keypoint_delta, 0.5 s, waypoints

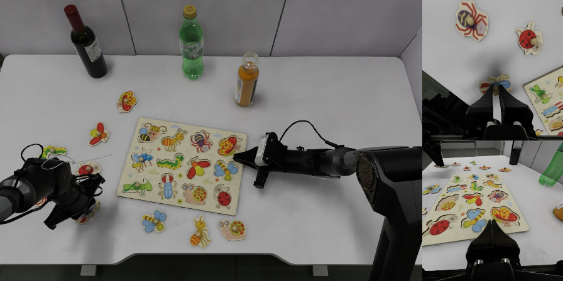R 80 830 351, -85 46 25, 28 0 96, 0. L -282 803 210, 0 100 -1, 66 1 75, 11. Camera 847, 1 90 43, 100 -1 0

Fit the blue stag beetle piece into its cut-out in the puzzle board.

R501502499505509500505510500 L501476502495501479497501523
